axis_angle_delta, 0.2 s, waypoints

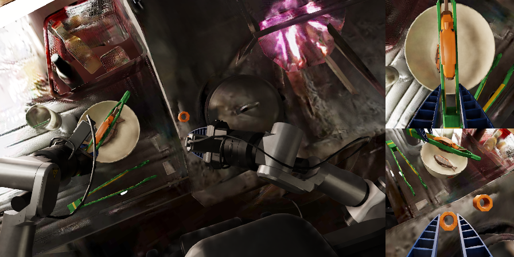R 329 -40 102, 43 55 -71, 88 -44 19, 28. L 407 249 39, 25 -27 -93, -76 -65 -1, 28. Camera 183 9 1001, 19 -7 -98, -32 -95 0

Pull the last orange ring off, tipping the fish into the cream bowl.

right gripper: 0.0
left position: 0.0 -0.1 -2.4; rotation: 0.31 0.79 0.53 1.9; gripper: 0.0
